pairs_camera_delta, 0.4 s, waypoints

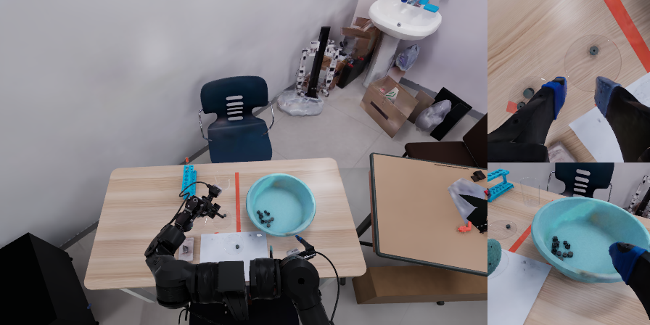R 149 292 1020, -31 -67 67, 93 -36 8, 94. L -130 201 1222, 25 22 94, 83 46 -33, 24. Camera 1238, -2 -56 -83

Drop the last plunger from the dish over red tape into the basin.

L: position x=-110 y=+33 z=+46 rotation rx=-3.7 ry=-5.0 rz=-3.6 grip=-1
